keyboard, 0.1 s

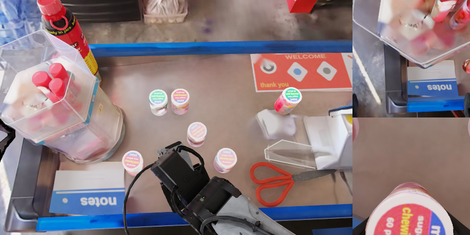R 12 655 123, -17 92 35, 89 -1 46, 51. L -320 395 150, -1 88 47, 100 1 0, 98. Camera 711, 0 91 41, 100 0 0

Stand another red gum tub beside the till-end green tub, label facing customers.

R> d10 r14 w10 k1 e5 l1 x10
